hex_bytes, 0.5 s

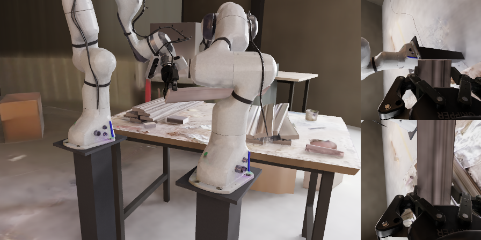R 303 239 1380, 22 58 -79, -31 80 51, 74. L -34 229 1186, 11 57 -81, -32 79 52, 74. Camera 425, 0 27 96, 100 -1 0

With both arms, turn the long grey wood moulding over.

7CF6259CC9A78658779C57B768493398B8708B69FB
